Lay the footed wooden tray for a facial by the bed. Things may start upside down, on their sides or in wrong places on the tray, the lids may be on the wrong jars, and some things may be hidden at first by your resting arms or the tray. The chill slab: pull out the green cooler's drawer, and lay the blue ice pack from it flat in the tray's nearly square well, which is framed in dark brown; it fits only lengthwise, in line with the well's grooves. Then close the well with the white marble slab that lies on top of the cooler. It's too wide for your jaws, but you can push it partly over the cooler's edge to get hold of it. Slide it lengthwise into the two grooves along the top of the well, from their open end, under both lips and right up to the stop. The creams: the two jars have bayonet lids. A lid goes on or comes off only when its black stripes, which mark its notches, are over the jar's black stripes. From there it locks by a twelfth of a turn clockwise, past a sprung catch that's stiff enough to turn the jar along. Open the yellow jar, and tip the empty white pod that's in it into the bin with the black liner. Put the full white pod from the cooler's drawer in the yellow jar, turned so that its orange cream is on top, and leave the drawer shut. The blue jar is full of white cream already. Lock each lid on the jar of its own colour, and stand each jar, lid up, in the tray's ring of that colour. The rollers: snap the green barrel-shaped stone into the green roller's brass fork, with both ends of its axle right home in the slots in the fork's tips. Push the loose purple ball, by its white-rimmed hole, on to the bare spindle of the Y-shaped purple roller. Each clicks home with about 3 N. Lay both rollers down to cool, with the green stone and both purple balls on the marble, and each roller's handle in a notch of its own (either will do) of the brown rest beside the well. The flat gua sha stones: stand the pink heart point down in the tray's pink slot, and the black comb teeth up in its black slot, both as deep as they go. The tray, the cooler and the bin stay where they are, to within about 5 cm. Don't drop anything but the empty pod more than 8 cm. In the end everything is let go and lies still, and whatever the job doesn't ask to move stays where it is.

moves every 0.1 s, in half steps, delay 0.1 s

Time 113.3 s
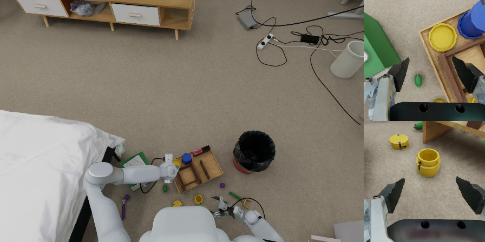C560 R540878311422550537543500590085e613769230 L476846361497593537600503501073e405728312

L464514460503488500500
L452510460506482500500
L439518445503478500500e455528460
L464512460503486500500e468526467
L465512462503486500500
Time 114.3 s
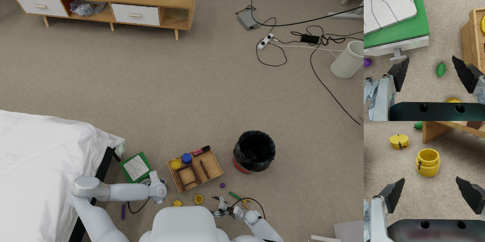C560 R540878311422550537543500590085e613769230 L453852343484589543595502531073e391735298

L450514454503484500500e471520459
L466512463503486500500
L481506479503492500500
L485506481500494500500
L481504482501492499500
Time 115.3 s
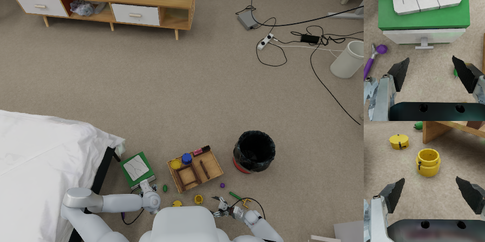C560 R540878311422550537543500590085e613769230 L441855332477587543589500546073e384740288

L491504490501496499500e490512480
L492502491e491512478
L495502494
hold
hold
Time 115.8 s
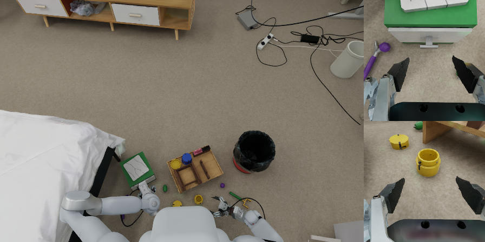C560 R540878311422550537543500590085e613769230 L439856330476587544587500549073e382741285

hold
L494520511494500497500
L488538522489500494500
L482526522493498498500
L482524519497498500500
L489532515496498498500
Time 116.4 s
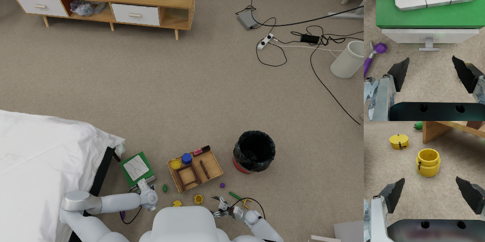C560 R540878311422550537543500590085e613769230 L437861333478589539587500549073e382742284

L488532516
L491524514497500500500e505516493
L494520508e503514492
L494516508
L495516507
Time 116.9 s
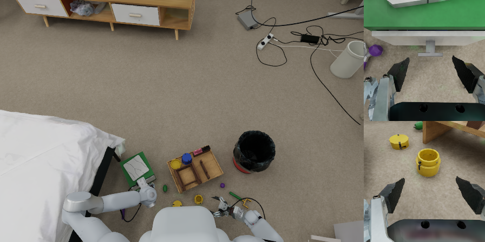C560 R540878311422550537543500590085e613769230 L435867336479591537587500549073e383744284

L498516507
L497514506
L495514507
L498510504
L500504503
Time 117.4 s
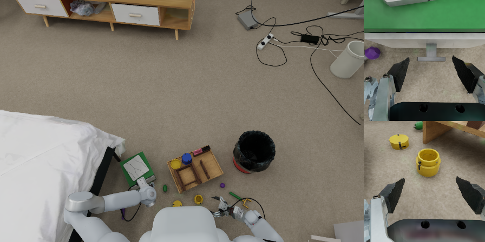C560 R540878311422550537543500590085e613769230 L434870338479590537587500549073e384746284

L501502499
hold
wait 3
L500500500500498500460
L500500500500498500460
L500500500500500500460
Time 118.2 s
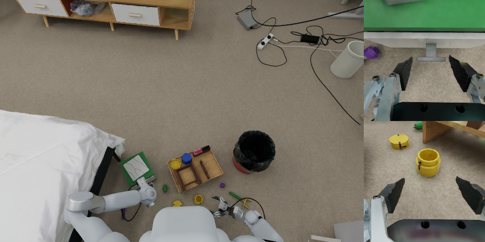C560 R540878311422550537543500590085e613769230 L434871338479591537587500549053e385746284

L500500500500500500460
L500500500500500500460
L500500500500500500460
L514500474
L529500449
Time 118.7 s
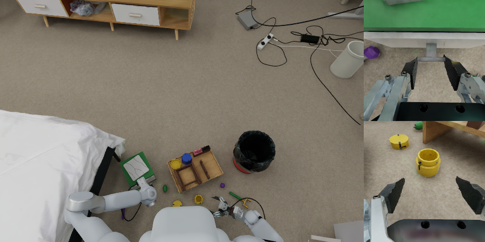C560 R540878311422550537543500590085e613769230 L435871337479590537587500550044e385747284

L526500452
L528500450
L534500442
L534500442e502524479
L531500445e501528475
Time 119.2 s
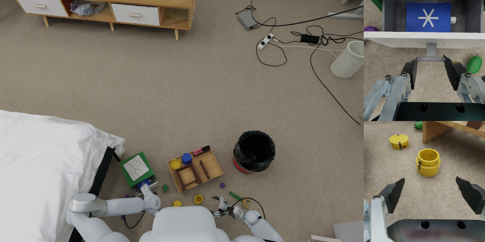C560 R540878311422550537543500590085e613769230 L440871327478590538587500550044e386749283

L532500446
L531500448
L523500463
L518500470e500518479
L517500471e500520473
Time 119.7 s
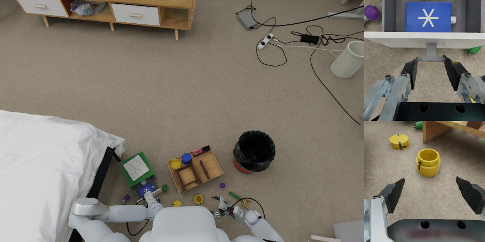C560 R540878311422550537543500590085e613769230 L447871316478590537587500550044e387754280

L517500471
L514500477
L512500481
L512500481e499514482
L512500481e498516477
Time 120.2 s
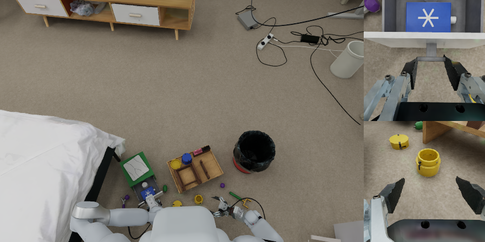C560 R540878311422550537543500590085e613769230 L449871311478590537587500550044e388758277

L512500481
L509500483
L506500489
L505500493
L503500494
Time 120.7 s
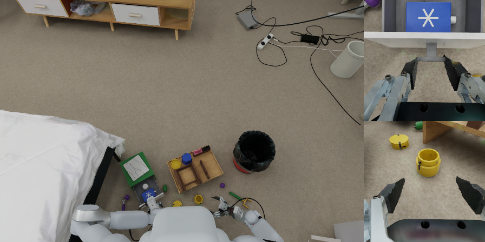C560 R540878311422550537543500590085e613769230 L451871309478590537587500550044e388760274

L503500494
L504500496
L503500497
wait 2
L501500499500500500522
L501500499500500500522
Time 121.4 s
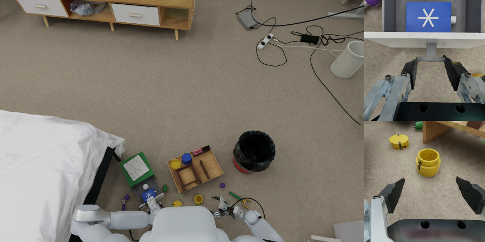C560 R540878311422550537543500590085e613769230 L451871308478590537587500550045e388760274

L500498500500500500520
L496498504500500500507
L496500504
L496500504
L497498506
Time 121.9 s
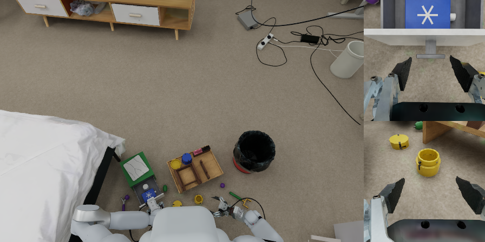C560 R540878311422550537543500590085e613769230 L452871307479591536587500549065e388760274

L498498504
L500474500
L502450496
L499432511499504499500
L493426525496506496500e464460487
L478452547495508494500e461456484
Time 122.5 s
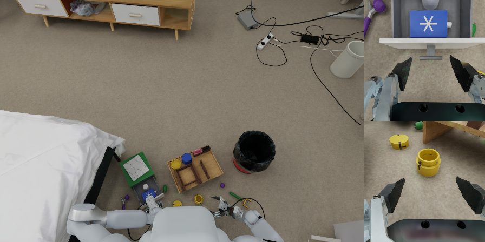C560 R540878311422550537543500590085e613769230 L450861308479591535588501548065e384755274

L470482559492510494500
L463496563492510497500
L460498566493508495500
L465500556493506495500
L465498551494504500500
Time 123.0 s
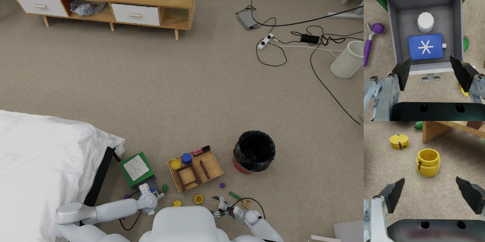C560 R540878311422550537543500590085e613769230 L444857321487595529592500540065e377746272

L475498541496506498500
L483498529e495496494
L483500520497502500500e497500494
L489502515
L487502515497502500500
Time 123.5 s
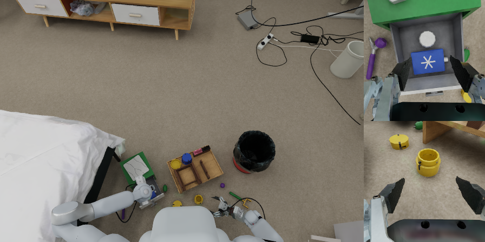C560 R540878311422550537543500590085e613769230 L439857329490596526593500536065e376743272

L489500515
L489500515499502499500
L491500514
L489500515497502500500
L494500511
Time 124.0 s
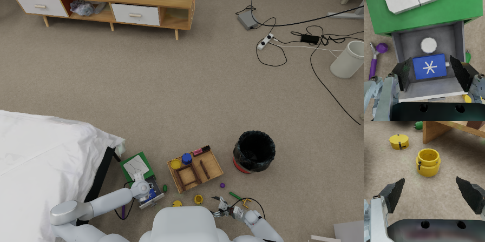C560 R540878311422550537543500590085e613769230 L437857332491597525594500534065e375742273

L498500507
hold
hold
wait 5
L499510501508494503494
L498518504517488506494
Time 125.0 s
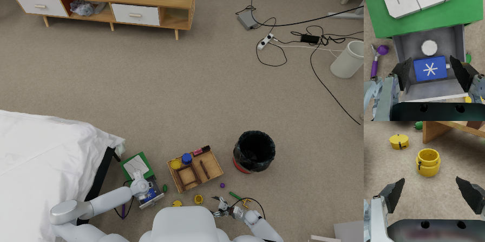C560 R540878311422550537543500590085e613769230 L436857334491597524594500534065e376742273

L500532497521484511500
L501538499525480512500
L502544496519484509500
L497544494511492506500
L490536501508494506500
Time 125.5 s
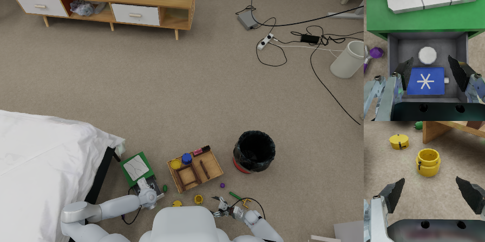C560 R540878311422550537543500590085e613769230 L436865336479589541588499547060e381751274

L494524500504496504500
L496518498
L496516501e505514490
L496516501e505514490
L497516500
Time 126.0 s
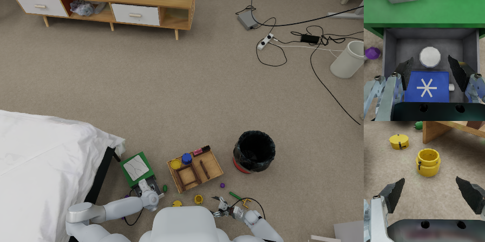C560 R540878311422550537543500590085e613769230 L435870337475587543587500549060e384755274

L497516503
L497516503
L497510503
L497504500
hold
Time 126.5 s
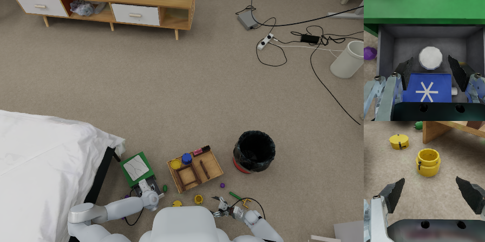C560 R540878311422550537543500590085e613769230 L435873338475587543587500549060e385757273

hold
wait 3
R500500500500500500476 L500500500500500500460
R500500500500500500476 L500500500500500500460
R500500500500500500483 L500500500500500500460
R500500500500500500495 L500500500500500500463
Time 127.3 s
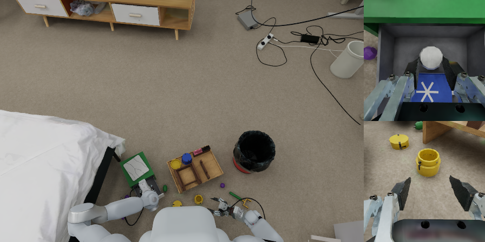C560 R540878311422550537543500590064e613769230 L435873337475587543587500550038e385757273

L500500500500500500463
L500500500500500500463
hold
R491486502500498506500 L500472497
R483470505499496511500 L502442493
R484466509499496511500 L509422495502500496490
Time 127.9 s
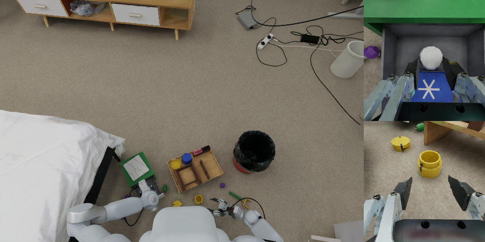C560 R539877311421549537542501591062e613769230 L434872336475587542587501550038e385757273

R487468509501496510500 L517420495503502492490
R487470509502496509500 L517422492503502492490
R492480510501496504500 L513448496502502493490e481484482
R485466511501494510500 L529462496504504480490e475482466
R477448513499494517500e496506504 L540466491503504468490
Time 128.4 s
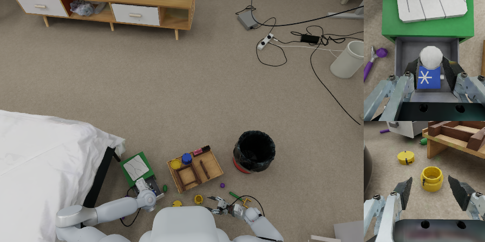C560 R535870312416542533539504592062e614769231 L437855335479587544587496549038e378749270

R471440516502492520500e491508505 L543468485503504462490
R469438517502494520500 L546472491506504462490
R469440517500492521500 L542478486505506463490
R468438516500492521500 L543478488503506462490
R469440517502492520500 L539478489505504463490
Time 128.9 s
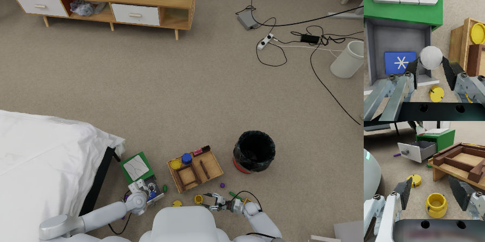C560 R527854315407525526530512595062e612771234 L449847333514586548582462543038e369740258

R468440510501492518500 L540478488505504463490
R468440513501492518500e481518506 L540480485503506462490
R467440511500490521500e476522506 L537480490505504463490
R468438518500494521500 L533484492506504465490e494496473
R472442517501494518500 L537484488505504463490e497504476
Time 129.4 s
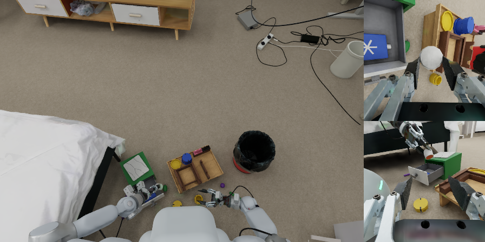C560 R518839317402507519520517597062e609774237 L462841330545573551566434536038e366735251

R474446513501492518500 L533486489502504463490
R474450513501494516500 L534484490503504465490
R478460512499494514500 L531484493505504463490
R480464505501494513500 L539484489505504463490
R488480505501498507500 L534488490503504465490
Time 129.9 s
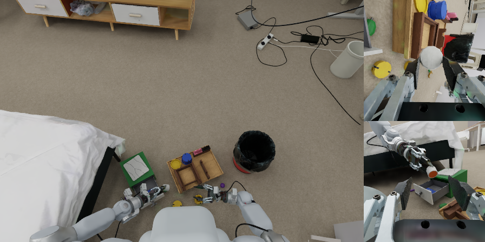C560 R512826319401493513511519598062e605777240 L473835328570550551540414530038e367738248

R497494503 L539486489503506462490
L536488492505504463490
L536490492503504465490
L539488489503506465490
L534488490504504466490e533558497
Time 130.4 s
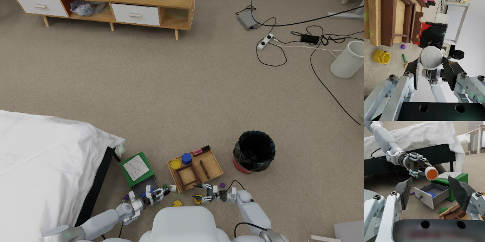C560 R511824320401491513511519598062e605777241 L484829325585520548509403524038e371748249

Re508494509 L520498492501502480490e523540493
Re510492508 L514500498501502483490
L517490501504502480490
L520494498502502482490
L514498495501502486490
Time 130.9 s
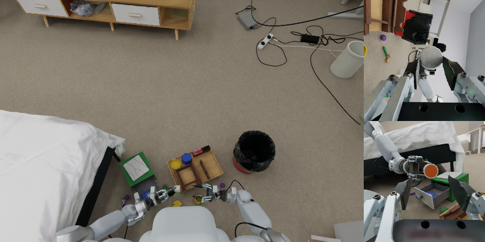C560 R511824320401491512510519598062e605777242 L490825324589500546489403522038e378758250

L509500498500500492490
L509500498500500494490
L510496496500502492490
L514494495501502489490
L513496496502502487490
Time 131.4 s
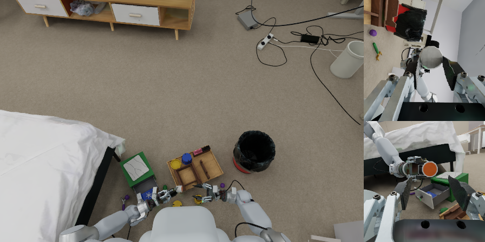C560 R511824320401491512510519598062e606777242 L493824323589492545481404521038e381762251

L509500498502502493490
L501506499
hold
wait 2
R479498503
R460498507
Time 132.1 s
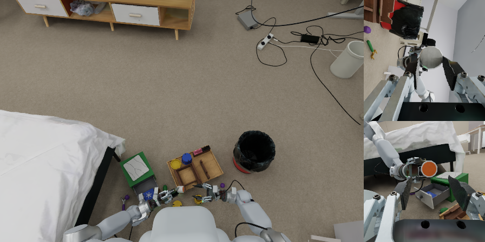C560 R511824320401491513511519598062e605777242 L495824322589488544477405520038e383765251

R462494502500500500500
R469494501
R472496502
R472496499
R479496500
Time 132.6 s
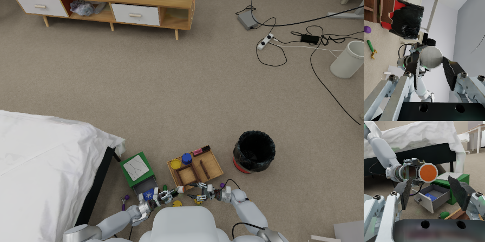C560 R503824321401492513512519598062e603778243 L495824322589488544477405521038e383765251

R482498501
R482498501
R482496501
R483496499
R483498499
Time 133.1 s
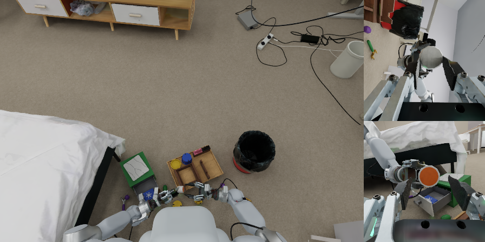C560 R500823322401491513512519598062e602779243 L495824322589488544477405520038e383765251

R486498499
R492498500
Re493506493
Re493506493
hold
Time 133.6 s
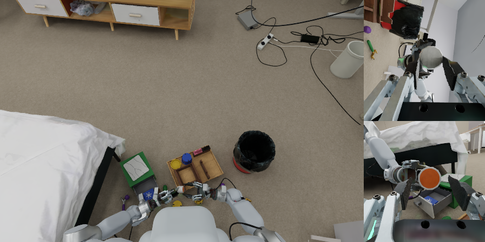C560 R497823322401492513511519598062e601780243 L495824322589488544477405520038e383765251

hold
hold
R500500497500500500460
R500500500500500500460
R500500500500500500460
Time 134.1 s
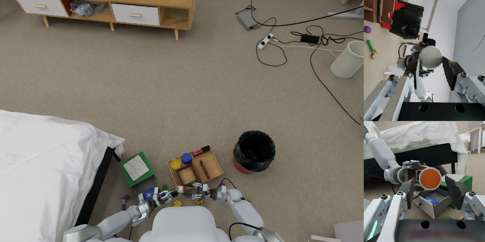C560 R497823322401491513511519598044e600780243 L495824322589488544477405520038e383765251

R500500500500500500463
R500500500500500500463
R500500500500500500463
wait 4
L500500500500500500540
L500500500500500500540
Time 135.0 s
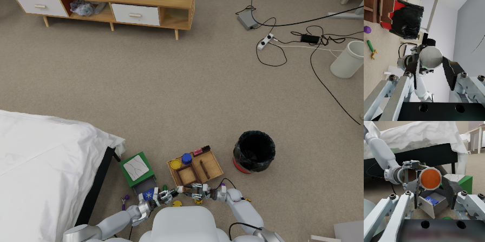C560 R497823322401491513511519598037e600780243 L495824322589488544477405520038e383764251

L500500500500500500540
L500500500500500500535
L500500500500500500521
L500500500500500500511
hold
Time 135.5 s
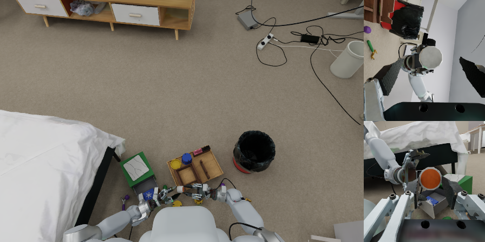C560 R497823322401491513511519598037e600780243 L495824322589488544477405520094e383764251

hold
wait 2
L474504486
L447506475
L457512480
L460516480495500507500
